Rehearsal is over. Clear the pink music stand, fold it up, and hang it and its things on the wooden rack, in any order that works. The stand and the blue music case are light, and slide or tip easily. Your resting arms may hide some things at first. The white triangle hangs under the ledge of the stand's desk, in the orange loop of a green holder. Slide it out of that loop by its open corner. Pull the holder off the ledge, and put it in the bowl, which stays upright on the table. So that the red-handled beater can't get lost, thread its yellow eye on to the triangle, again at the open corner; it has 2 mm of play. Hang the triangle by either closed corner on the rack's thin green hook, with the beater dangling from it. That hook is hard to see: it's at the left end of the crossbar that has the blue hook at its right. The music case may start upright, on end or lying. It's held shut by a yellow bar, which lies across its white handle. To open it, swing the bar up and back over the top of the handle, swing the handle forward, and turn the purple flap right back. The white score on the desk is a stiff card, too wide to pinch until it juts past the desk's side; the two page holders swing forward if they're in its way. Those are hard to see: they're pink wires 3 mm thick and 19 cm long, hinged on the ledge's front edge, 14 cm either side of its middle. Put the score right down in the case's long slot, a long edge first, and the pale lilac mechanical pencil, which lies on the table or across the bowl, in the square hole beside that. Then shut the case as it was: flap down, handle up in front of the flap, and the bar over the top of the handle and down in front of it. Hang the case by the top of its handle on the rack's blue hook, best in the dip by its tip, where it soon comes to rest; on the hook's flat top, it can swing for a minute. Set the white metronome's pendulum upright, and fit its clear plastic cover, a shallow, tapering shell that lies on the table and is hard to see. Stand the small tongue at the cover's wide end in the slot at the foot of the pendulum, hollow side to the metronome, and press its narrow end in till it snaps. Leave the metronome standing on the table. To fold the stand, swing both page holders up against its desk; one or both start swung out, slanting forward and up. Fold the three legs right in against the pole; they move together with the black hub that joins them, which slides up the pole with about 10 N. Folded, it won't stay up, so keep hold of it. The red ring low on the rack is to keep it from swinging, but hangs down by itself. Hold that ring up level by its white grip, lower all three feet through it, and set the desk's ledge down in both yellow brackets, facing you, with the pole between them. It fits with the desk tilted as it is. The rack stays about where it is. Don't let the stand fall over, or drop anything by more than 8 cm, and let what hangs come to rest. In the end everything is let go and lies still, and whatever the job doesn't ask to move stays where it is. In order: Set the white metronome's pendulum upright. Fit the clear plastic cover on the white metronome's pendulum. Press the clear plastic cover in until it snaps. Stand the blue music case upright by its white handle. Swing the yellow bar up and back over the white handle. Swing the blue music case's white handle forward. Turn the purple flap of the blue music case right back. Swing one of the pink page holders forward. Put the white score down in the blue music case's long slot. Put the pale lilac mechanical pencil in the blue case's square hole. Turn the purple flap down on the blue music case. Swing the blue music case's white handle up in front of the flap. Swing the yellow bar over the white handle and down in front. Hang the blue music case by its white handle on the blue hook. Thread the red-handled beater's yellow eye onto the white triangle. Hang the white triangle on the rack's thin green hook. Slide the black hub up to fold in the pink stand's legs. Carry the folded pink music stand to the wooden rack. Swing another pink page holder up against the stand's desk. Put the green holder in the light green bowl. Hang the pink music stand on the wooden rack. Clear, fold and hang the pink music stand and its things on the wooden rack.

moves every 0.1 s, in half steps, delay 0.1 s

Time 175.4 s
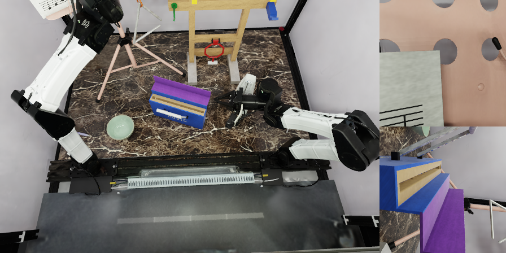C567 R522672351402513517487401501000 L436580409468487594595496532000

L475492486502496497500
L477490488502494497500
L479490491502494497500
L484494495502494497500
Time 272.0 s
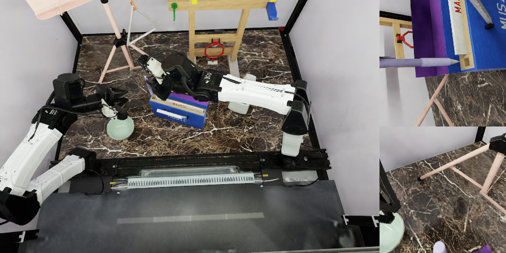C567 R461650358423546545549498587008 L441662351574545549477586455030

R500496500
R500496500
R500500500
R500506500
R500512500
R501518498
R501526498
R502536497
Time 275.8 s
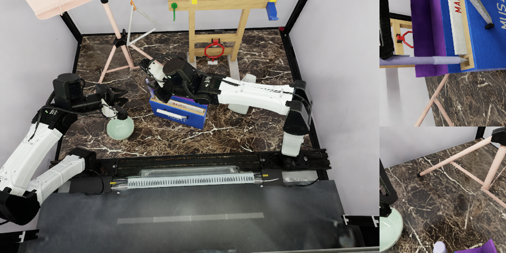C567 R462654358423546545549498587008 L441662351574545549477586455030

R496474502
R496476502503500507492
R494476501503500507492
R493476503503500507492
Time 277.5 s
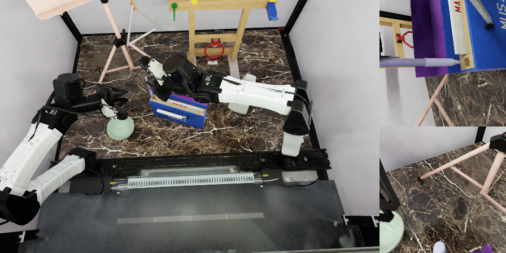C567 R461651358423545545549498587008 L441662351574545549477586455030

R501502498
R502504497
R502508497
R503510499
R504512500
R504516500
R506520499
R507522497
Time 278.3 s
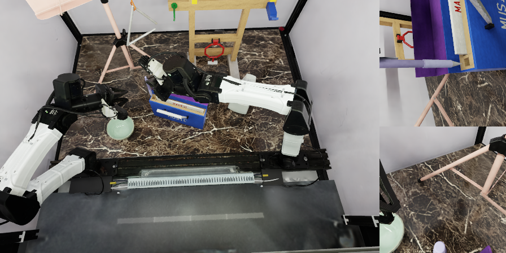C567 R461651358422544545549498587008 L441662351574545549477586455030

R507522497
R507520497
R507516497
R507514497
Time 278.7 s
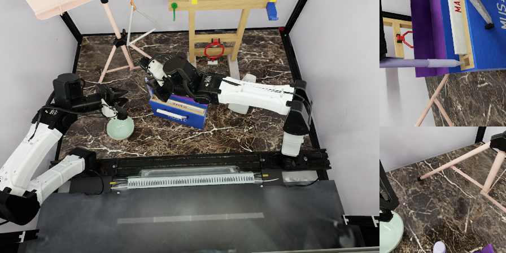C567 R461652358422544545549498587008 L441662351574545549477586455030

R508512498
R507510500
R507510500
R506500499
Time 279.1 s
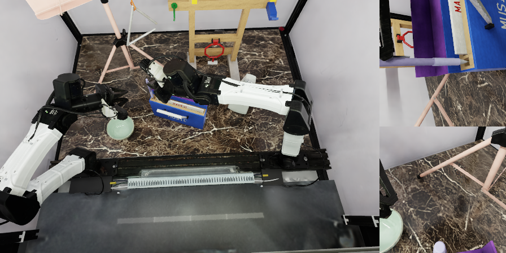C567 R461654358423545545549498587008 L441662351574545549477586455030

R504500498
hold
hold
hold
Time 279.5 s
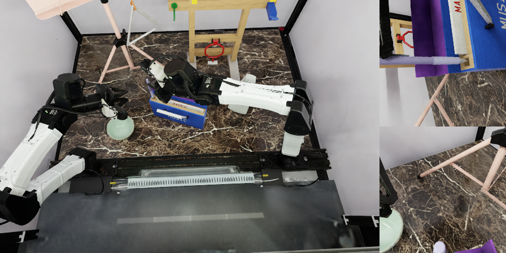C567 R462654358423545545549498587008 L441662351574545549477586455030

hold
R502506501
R500510500
R500516500
R499518502
R499522502
R496526502
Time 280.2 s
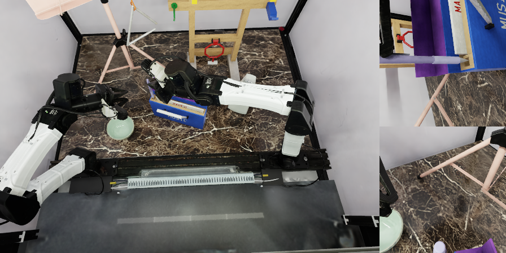C567 R462654357422544545549498587008 L441662351574545549477586455030

R494532501
R496536502
R496542502
R497548501497500493492
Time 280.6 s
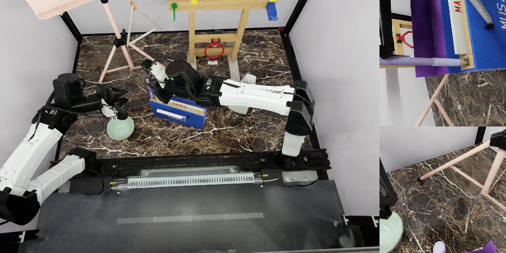C567 R462654358421542545549498587008 L441662351574545549477586455030

R497550501498500492492
R498556499497500491492
R500562500496500488492
R500566500496500488492
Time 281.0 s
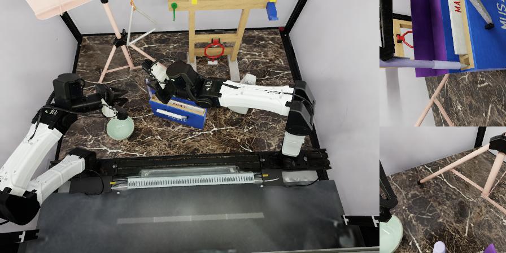C567 R461654358420539546550499587008 L441662351574545549477586455030

R500500500500500500492
hold
hold
hold
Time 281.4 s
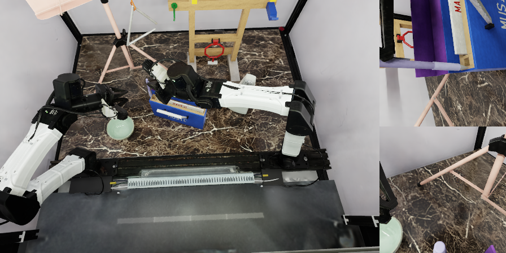C567 R461654358420538546550499587008 L441662351574545549477586455030

R500496500
R500490500
R502490501
R501490503497500493492
R500490504497500493492
R500490504497498491492
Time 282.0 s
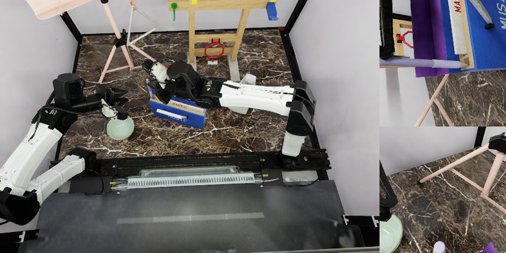C567 R462654358421540546550499587008 L441662351574545549477586455030

R498492503497498491492
R497498505497498491492
R494504506498498492492
R492510505497498493492
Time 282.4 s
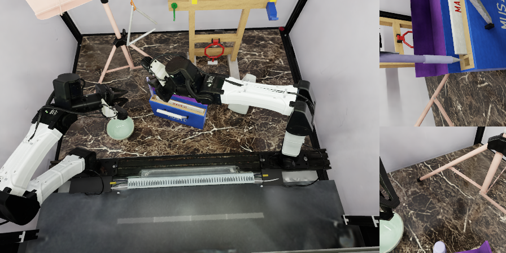C567 R463651357422543545550498587008 L441662351574545549477586455030

R491514506
R488514507
R488512507
R490516505
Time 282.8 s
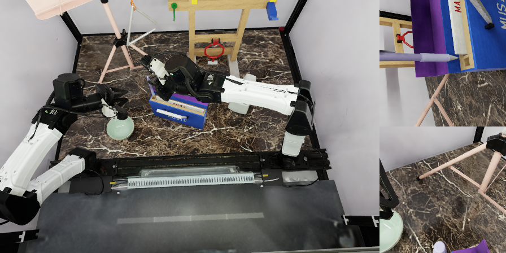C567 R463650358423545545550498587008 L441662351574545549477586455030

R494514501
R497504501
R498496499
R500494500
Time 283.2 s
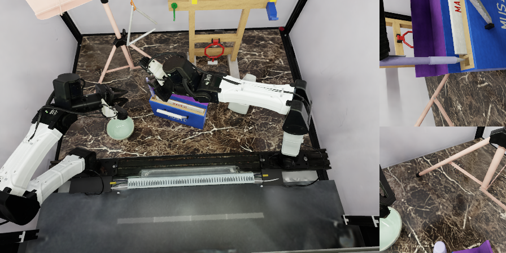C567 R462653358424547545549497587008 L441662351574545549477586455030

R500494500
R500494500
R500494500
R500494500
R500494500
R500494500
R500494500
R500494500
R500494500
R500496500
R500496500
R500496500
R500496500
hold
hold
R498496499
R497498501502500504492
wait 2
R501510498
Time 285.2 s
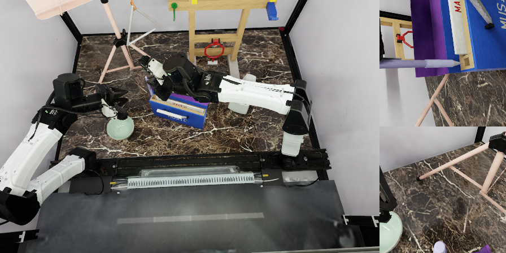C567 R461651359422544545549498587008 L441662351574545549477586455030

R504518498
R504524498
R504528498
R504526498
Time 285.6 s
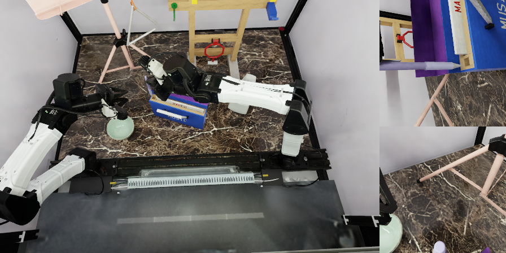C567 R461652359422543545549498587008 L441662351574545549477586455030

R504526498
R504528498
R504528498
R506528499
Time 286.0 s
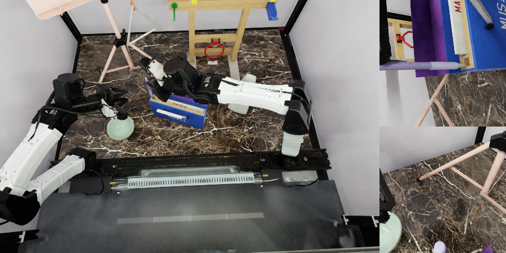C567 R461653359422543545549498587008 L441662351574545549477586455030

R504526498
R506528499
R507532497499500494492
R507536497497500493492
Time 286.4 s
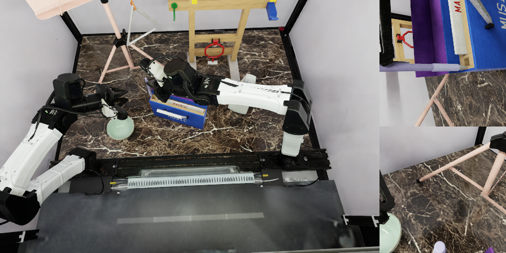C567 R460654359421542545549498587008 L441662351574545549477586455030

R509540497498500492492
R509542497497500491492
R509546497497500491492
R500500500500500500492
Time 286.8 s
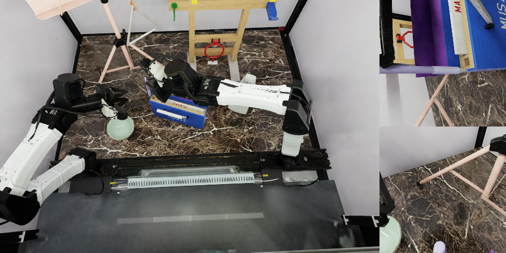C567 R460654359420540546549498587008 L441662351574545549477586455030

hold
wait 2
R500494500
R501488498
R505486496498500496492
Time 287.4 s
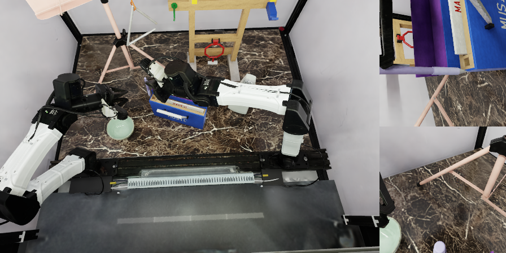C567 R460653359420539546549499587008 L441662351574545549477586455030

R509490494498500492492
R513498491496500488492
R514500490494500487492
R513500491496500488492
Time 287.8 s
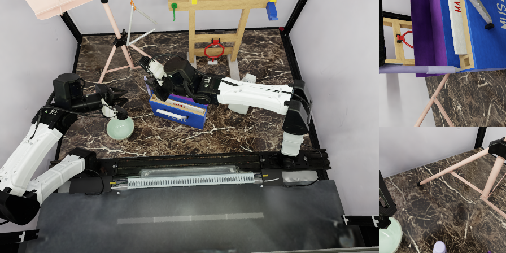C567 R460652359421541546549498587008 L441662351574545549477586455030

R512502493497500491492
R509502494497500493492
R508502495
R505500496
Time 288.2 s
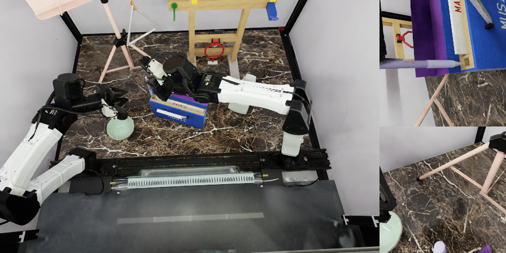C567 R461652359423545545549498587008 L441662351574545549477586455030

R503498495
R502498497
R502498497
R503498499
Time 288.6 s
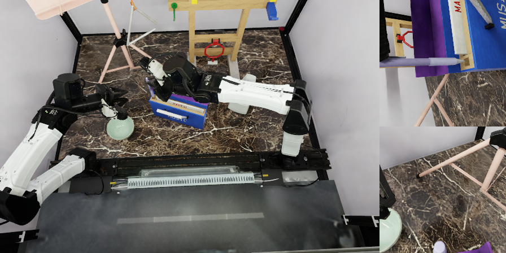C567 R462653358423546545549497587008 L441662351574545549477586455030

R503500499
hold
R503502499
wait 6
R503504499
R501504498
hold
R500500500
hold
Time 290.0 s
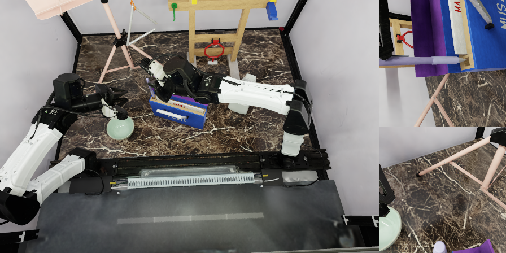C567 R462654358423546545549497587008 L441662351574545549477586455030

R501502503
R500504500
R500504500
R500506500
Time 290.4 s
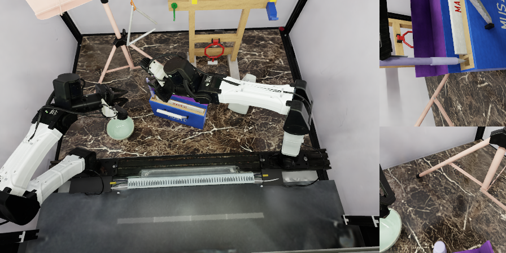C567 R462654358423545545549497587008 L441662351574545549477586455030

R500506500
R500506500
R500506500
R500506500
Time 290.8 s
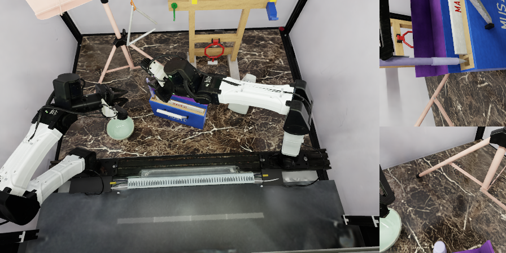C567 R462654358423545545549497587008 L441662351574545549477586455030

R500508500
R500508500
R500510500
R500510500
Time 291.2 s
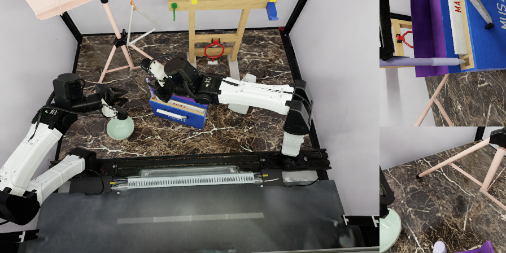C567 R462654358423545545549497587008 L441662351574545549477586455030

R501510498
R501510498
R501510498
R501510498
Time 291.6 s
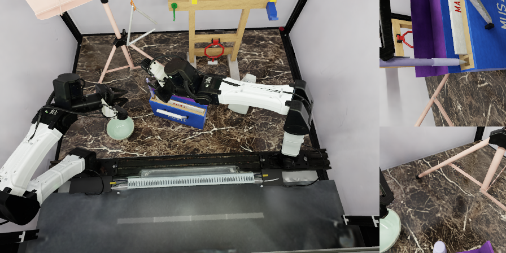C567 R462654359423544545549497587008 L441662351574545549477586455030

R501510498
R501510498
R501508498
R501508498
R500504500
R500504500
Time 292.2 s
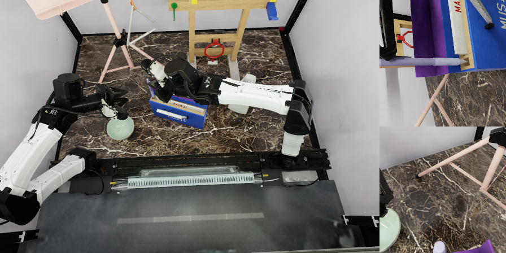C567 R462655359423545545549497587008 L441662351574545549477586455030

R500504500
R499504497
R500504500
R500504500
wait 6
R500504500
R498506499
R498508499
R498510499
R499512502
R497514501
R497516501
R497518501
R497520501
R497524501
R497524501
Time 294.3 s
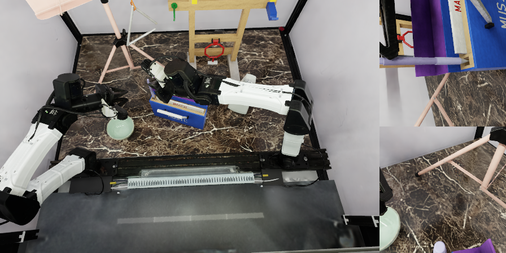C567 R462655358423545545549497587008 L441662351574545549477586455030

R496524502
R496524502
R496524502
R494528501
